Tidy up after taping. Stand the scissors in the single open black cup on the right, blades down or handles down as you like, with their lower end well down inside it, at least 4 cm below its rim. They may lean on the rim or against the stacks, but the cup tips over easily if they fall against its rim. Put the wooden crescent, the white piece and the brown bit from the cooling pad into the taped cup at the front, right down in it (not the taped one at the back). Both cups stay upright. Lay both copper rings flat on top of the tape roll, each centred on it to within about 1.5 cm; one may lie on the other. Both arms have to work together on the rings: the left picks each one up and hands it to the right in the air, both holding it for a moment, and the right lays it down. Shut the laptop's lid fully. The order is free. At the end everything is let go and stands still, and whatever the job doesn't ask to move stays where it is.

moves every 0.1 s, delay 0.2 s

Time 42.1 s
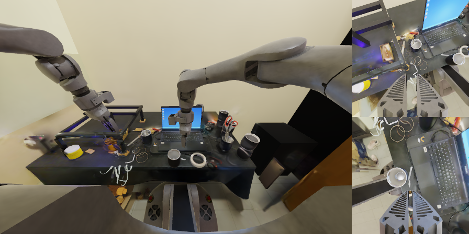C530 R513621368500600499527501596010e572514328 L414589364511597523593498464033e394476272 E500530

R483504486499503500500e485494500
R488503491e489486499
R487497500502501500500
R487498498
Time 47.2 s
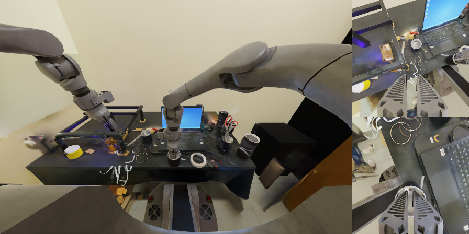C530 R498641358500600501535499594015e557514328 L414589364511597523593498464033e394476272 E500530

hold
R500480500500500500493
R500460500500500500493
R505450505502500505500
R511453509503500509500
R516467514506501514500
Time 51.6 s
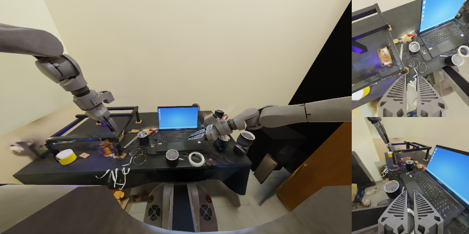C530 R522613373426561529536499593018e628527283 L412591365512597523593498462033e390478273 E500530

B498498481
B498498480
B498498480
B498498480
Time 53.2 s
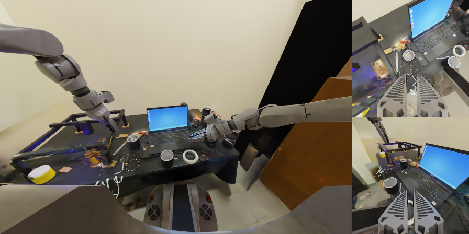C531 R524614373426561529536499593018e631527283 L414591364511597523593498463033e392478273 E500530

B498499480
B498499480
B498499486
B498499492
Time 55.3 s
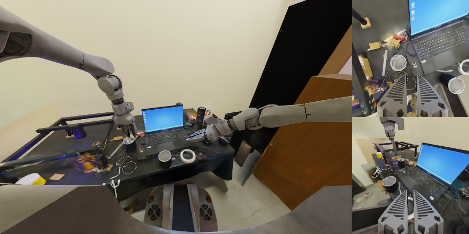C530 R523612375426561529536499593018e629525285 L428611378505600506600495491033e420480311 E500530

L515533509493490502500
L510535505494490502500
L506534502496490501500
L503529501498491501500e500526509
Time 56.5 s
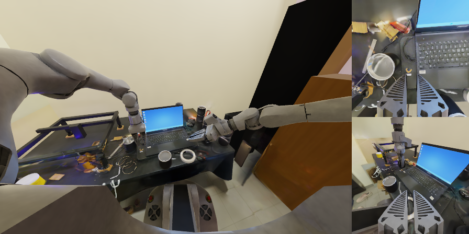C530 R523612375426561529536499593018e629525285 L437634384504600497598497522033e431503325 E500530

L499508500500497500500
L499506499e487509498
L500503499e488508497
L492506493
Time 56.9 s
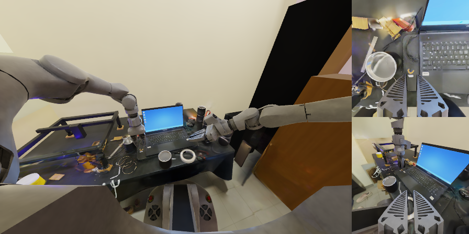C530 R523612375426561529536499593018e629525285 L437637384504600497597497525033e429505325 E500530

L497503496
L498502497
L498502498
L497501498
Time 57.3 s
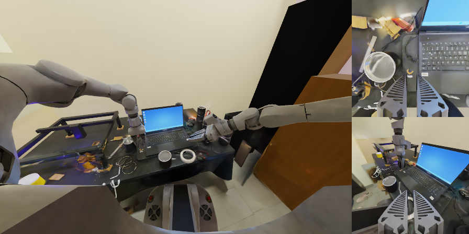C530 R523612375426561529536499593018e629525285 L436638384504600497596497526033e426507324 E500530

L498501498
L498501498
L498501498
L498501498
L498501499
L497501499
L498501499
L499501498
L499501498
L499501499
L498500499
L499501498
L499501498
L498500499
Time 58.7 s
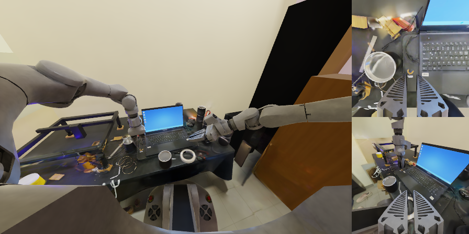C530 R523612375426561529536499593018e629525285 L436638384504600497596497526033e426507325 E500530

L498500499
L498500499
L497508500500496501500
L496514501500493501500
L497516500499492500500
L497512500499494500500e492514499
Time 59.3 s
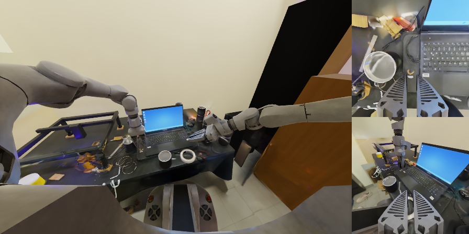C530 R523612375426561529536499593018e629525285 L435640384503600497596498529033e426508325 E500530

L496512498499496500500
L494512497500497501500
L496509500
L497508500500498501500
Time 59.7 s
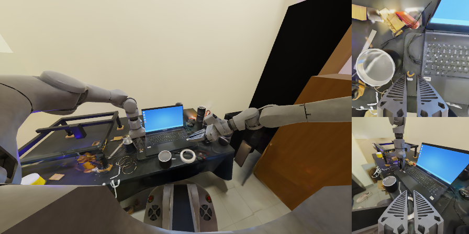C530 R523612375426561529536499593018e629525285 L436643384504600496594497535033e425512325 E500530

L497506500e494509499
L499506500e493509498
L494510496
L496507497
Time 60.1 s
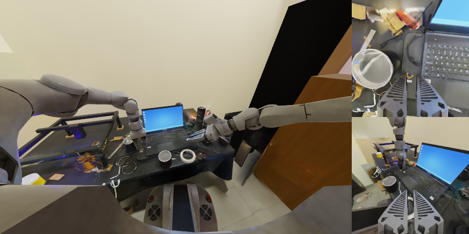C530 R523612375426561529536499593018e629525285 L436646385504600497593497537033e424514324 E500530

L497503500
L497503500
L497503499
L497503499
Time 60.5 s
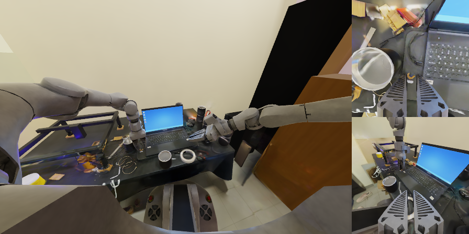C530 R523612375426561529536499593018e629525285 L435647384504600497593498537033e423516324 E500530

L497503499
L497503499
L497503499
L497503499
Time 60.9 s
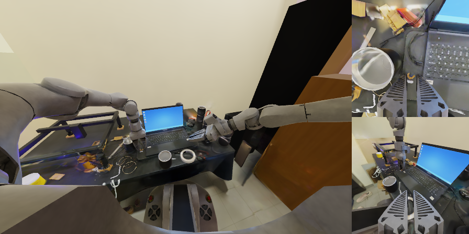C530 R523612375426561529536499593018e629525285 L435647385504600497593498538033e423516324 E500530

L497503499
L497503499
L497503498
L497503498
L497503499
L497504499
L497504499500500500495
L497503499500499500495
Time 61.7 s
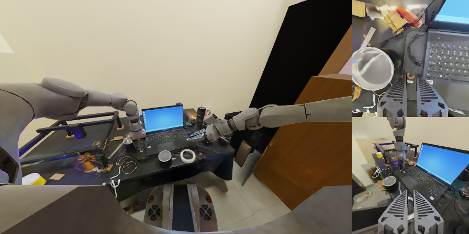C530 R523612375426561529536499593018e629525285 L435647385504600497593498537033e423516324 E500530

L497502498500500500495
L499501499500500500495
L499502499500500501495
L500502499500500500495
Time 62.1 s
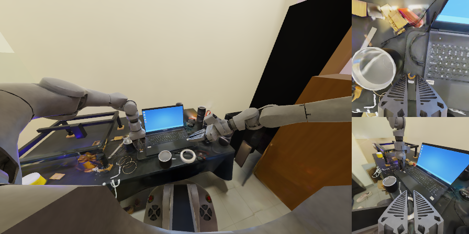C530 R523612375426561529536499593018e629525285 L435647384504600497593498538026e423516324 E500530

L500501499500500500495
L500502499500500500495
L500502499499500500509
hold
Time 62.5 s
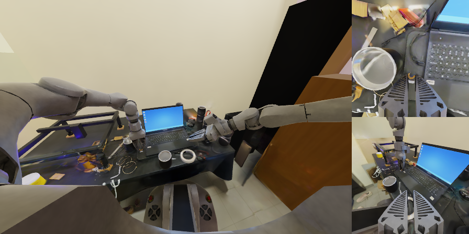C530 R523612375426561529536499593018e629525285 L434647384503600497593498538024e423516324 E500530

hold
hold
hold
hold
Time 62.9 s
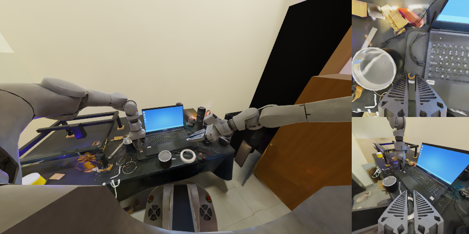C530 R523612375426561529536499593018e629525285 L434647384503600497593498538024e423515324 E500530

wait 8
L500493499500502500500
L500484499500504500500
L499475500500508500500
L498472501500511500500
L499482501500507500500
L499493501
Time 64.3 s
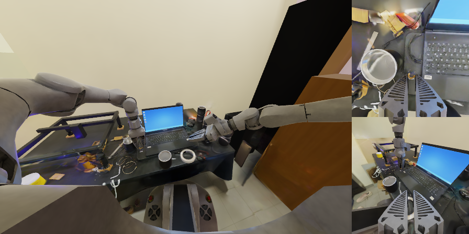C530 R523612375426561529536499593018e629525285 L435641384503600496595498530024e422512324 E500530

hold
hold
hold
hold
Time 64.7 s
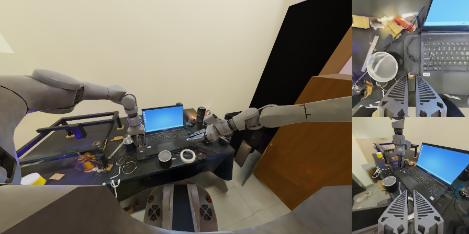C530 R523612375426561529536499593018e629525285 L435638384503600496596498527024e422510323 E500530

hold
L504487497501506500500
L510474494501512500500
L517464493501516500500
L520461491501518500500
L523469488501517499500
L526479486502516499500e504472494
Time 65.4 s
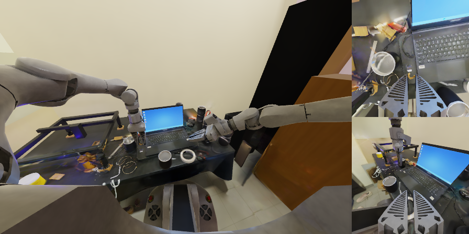C530 R523612375426561529536499593018e629525285 L439627381502600496600498509024e420503321 E500530

L521487489501512500500e508477496
L527488495502511500500
L530497487501512500500
L532500484501512499500
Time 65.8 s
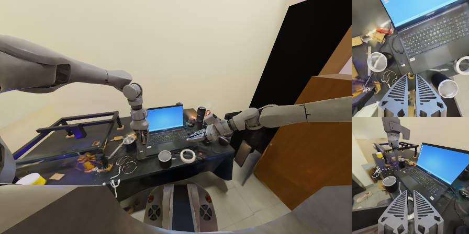C530 R523612375426561529536499593018e629525285 L448620375502600497599498488024e421494319 E500530

L533501485502511499500
L534502484502511500500e511489500
L533502483501512500500e515489502
L522499492501508499500
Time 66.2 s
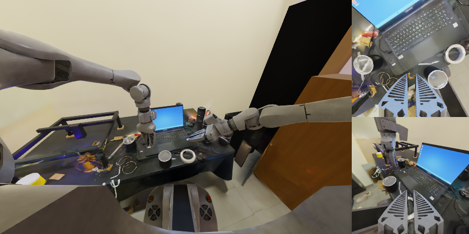C530 R523612375426561529536499593018e629525285 L459620369502600498596498473024e421492318 E500530

L521501491501507499500
L526502489501509500500
L527502488501509500500
L522502490501507500500
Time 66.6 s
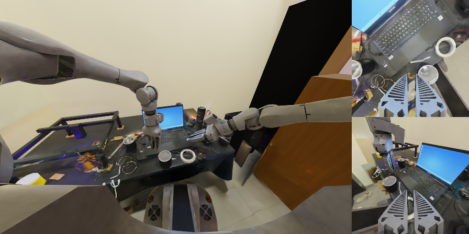C530 R523612375426561529536499593018e629525285 L469621362501600498591498459024e425489319 E500530

L513502494501504500500
L511502496501503500500
L511502496500503500500
L511502496500504500500
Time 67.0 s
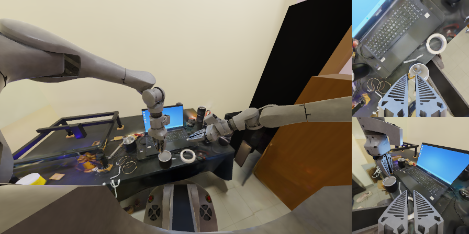C530 R523612375426561529536499593018e629525285 L476621358501600499587498451024e428488320 E500530

L510502496500503499500
L509502494500503499500
L508502495e506497501
L508502497500502500500e507497501
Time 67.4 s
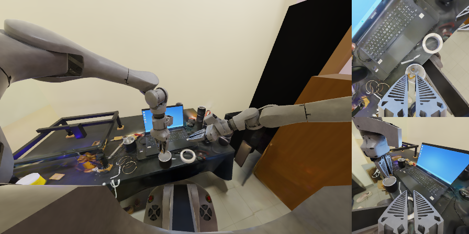C530 R523612375426561529536499593018e629525285 L480621357501600499585499447024e430488320 E500530

L509500499
L508500499500502499500
L505500499
L503501499
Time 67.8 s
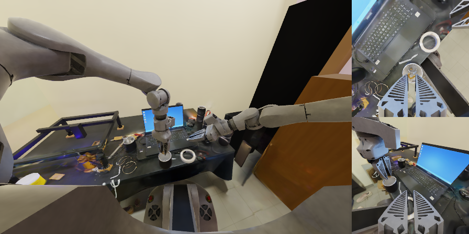C530 R523612375426561529536499593018e629525285 L482622355501600499583499445024e431487320 E500530

L501502498
L501501499
L502501499
L502501499
L502501499
L502501499
L502501499
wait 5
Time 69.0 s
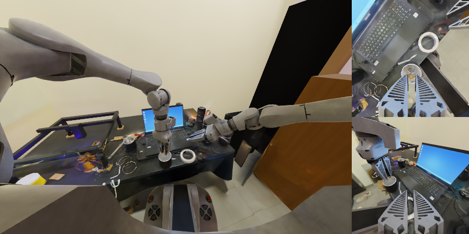C530 R523612375426561529536499593018e629525285 L483622355502600499583498444024e432488321 E500530

L500512501
L500522501
L499523500
L499516500
L499513501
L499513502
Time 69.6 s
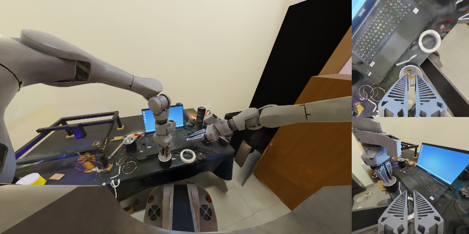C530 R523612375426561529536499593018e629525285 L483628355502600499583498444024e432492322 E500530

L498512501
L498510501
L499508501
L499507502
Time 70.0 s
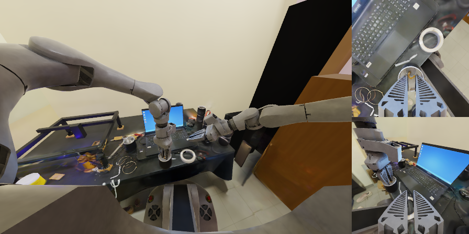C530 R523612375426561529536499593018e629525285 L483633355502600499583498444024e432495323 E500530

L498507502
L498508502
L499506502
L499504501501500501514
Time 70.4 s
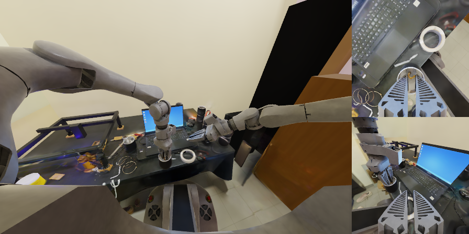C530 R523612375426561529536499593018e629525285 L483635355502600499583497444024e433496324 E500530

L499502502501500501505
hold
hold
L498501500
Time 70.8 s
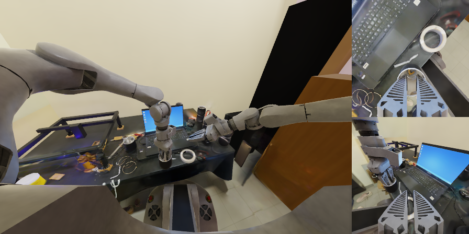C530 R523612375426561529536499593018e629525285 L483636355502600499583498444030e433497324 E500530

L498501500
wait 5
L500481501500500500491
L500463501500500500491
L485462509500495500500
L470469517500489500500
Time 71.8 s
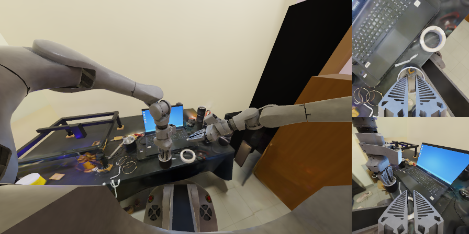C530 R523612375426561529536499593018e629525285 L483633355501600499583498444022e432495323 E500530

L464482520499487500509
L467492520499488500509
L468497516499488500505
L469498516499487499500
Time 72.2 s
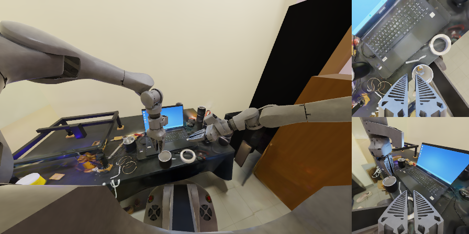C530 R523612375426561529536499593018e629525285 L472623361501600499590499457025e427489320 E500530

L468497517499487499500
L469498516498488500500
L470498515498488500500
L470500514498488500500
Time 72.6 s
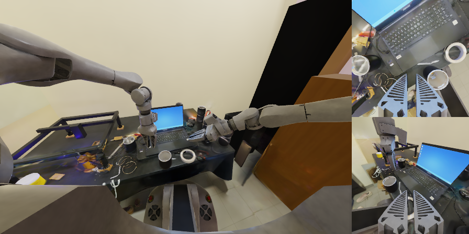C530 R523612375426561529536499593018e629525285 L460623368502600499596498472028e423490318 E500530

L469500514499488499500
L469503514499487499500
L470507514498485499500
L478507510498489500500
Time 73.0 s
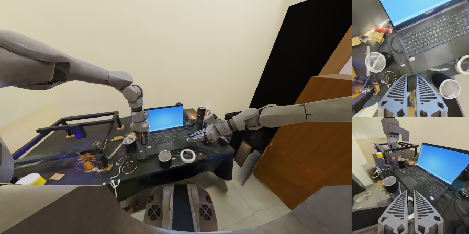C530 R523612375426561529536499593018e629525285 L445622375502600498600498491028e422493319 E500530

L487515505499490500500
L493521502499489500500
L494521503499489500500
L497513503500493500500
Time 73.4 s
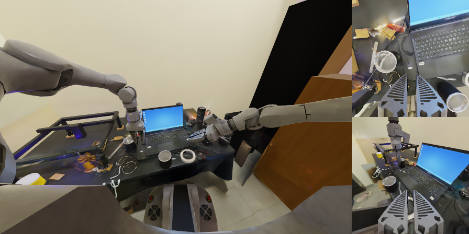C530 R523612375426561529536499593018e629525285 L437627379503600496600498509028e422497321 E500530

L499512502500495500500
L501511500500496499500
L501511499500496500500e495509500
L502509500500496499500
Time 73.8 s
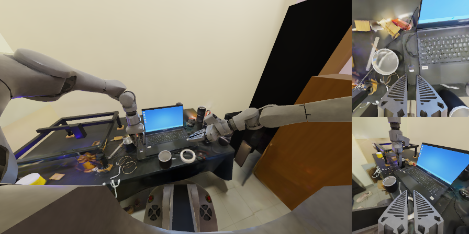C530 R523612375426561529536499593018e629525285 L435633380503600497598498519028e422501322 E500530

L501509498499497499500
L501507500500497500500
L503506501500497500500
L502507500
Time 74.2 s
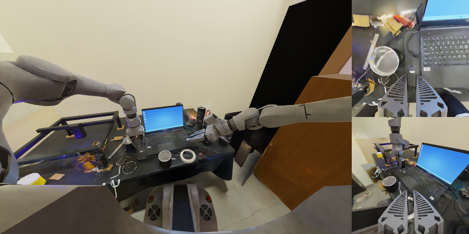C530 R523612375426561529536499593018e629525285 L435636380503600497597498523028e421504322 E500530

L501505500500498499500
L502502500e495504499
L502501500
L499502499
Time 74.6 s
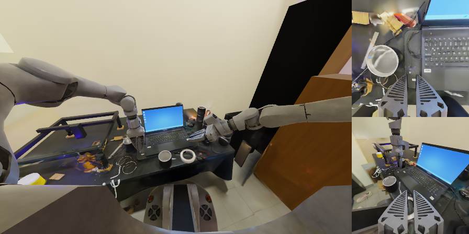C530 R523612375426561529536499593018e629525285 L436638380504600497596497526028e421505322 E500530

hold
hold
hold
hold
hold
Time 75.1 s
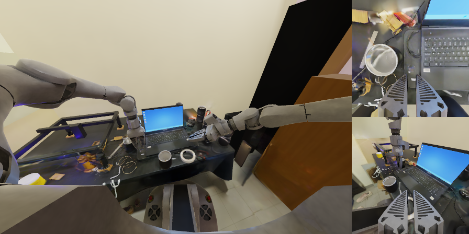C530 R523612375426561529536499593018e629525285 L436638380504600497596497527028e420506322 E500530

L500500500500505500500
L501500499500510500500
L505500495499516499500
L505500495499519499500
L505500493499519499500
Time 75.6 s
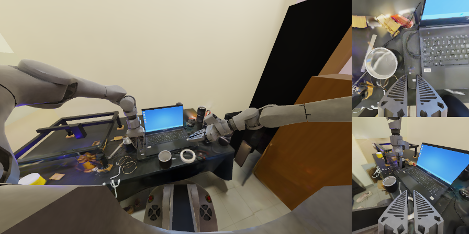C530 R523612375426561529536499593018e629525285 L435638380503600497598497517028e420506322 E500530

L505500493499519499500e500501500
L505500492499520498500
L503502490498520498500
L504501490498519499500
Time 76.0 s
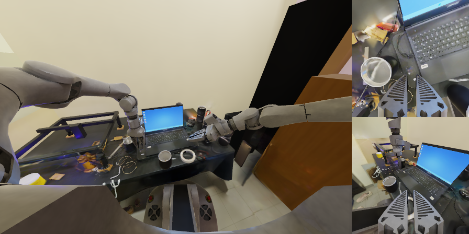C530 R523612375426561529536499593018e629525285 L436638381503600498599497489028e422506323 E500530

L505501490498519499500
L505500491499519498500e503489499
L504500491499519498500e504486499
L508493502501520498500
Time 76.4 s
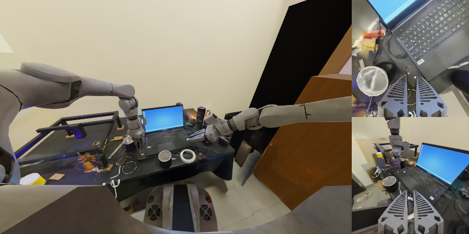C530 R523612375426561529536499593018e629525285 L436639378503600495592495462028e421505322 E500530

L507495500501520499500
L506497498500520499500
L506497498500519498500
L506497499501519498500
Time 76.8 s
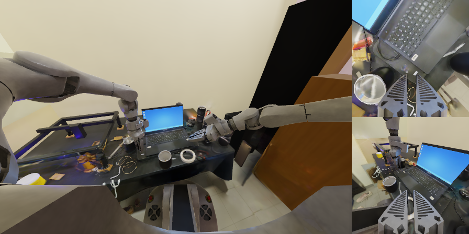C530 R523612375426561529536499593018e629525285 L437639376503600495578495437028e421501321 E500530

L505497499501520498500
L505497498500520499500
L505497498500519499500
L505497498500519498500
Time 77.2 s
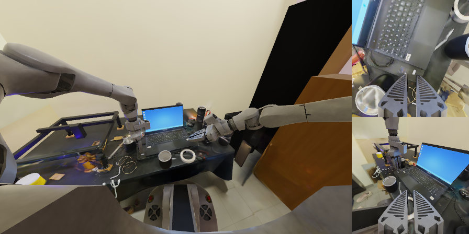C530 R523612375426561529536499593018e629525285 L438639375503600494556494418028e421498320 E500530

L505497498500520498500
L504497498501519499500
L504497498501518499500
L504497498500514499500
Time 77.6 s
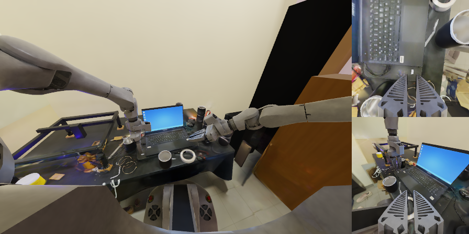C530 R523612375426561529536499593018e629525285 L439639374502600494531494405028e421496319 E500530

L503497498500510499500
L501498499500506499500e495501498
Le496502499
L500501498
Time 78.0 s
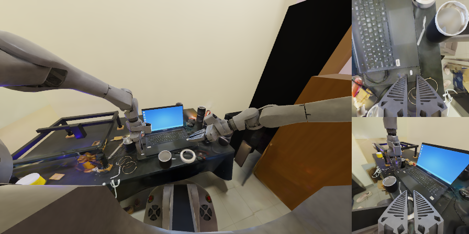C530 R523612375426561529536499593018e629525285 L440638374502600494513494401028e420494319 E500530

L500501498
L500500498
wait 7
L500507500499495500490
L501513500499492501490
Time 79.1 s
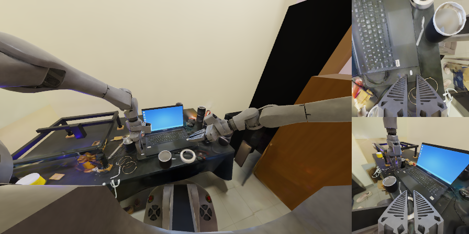C530 R523612375426561529536499593018e629525285 L440638374502600494512494401028e419495318 E500530

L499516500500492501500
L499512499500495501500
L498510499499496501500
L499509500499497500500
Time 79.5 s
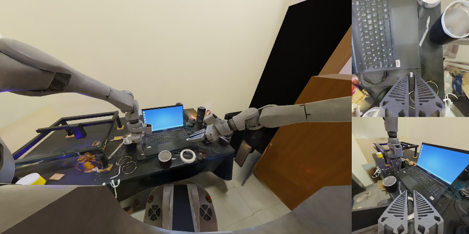C530 R523612375426561529536499593018e629525285 L441642374503600494520494402017e420497320 E500530

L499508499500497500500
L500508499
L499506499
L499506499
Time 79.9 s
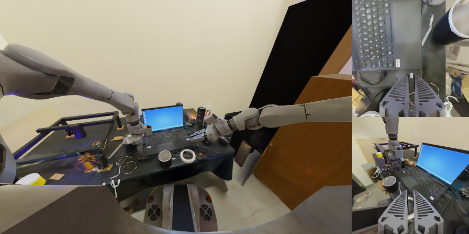C530 R523612375426561529536499593018e629525285 L440645374503600494523493403017e421499321 E500530

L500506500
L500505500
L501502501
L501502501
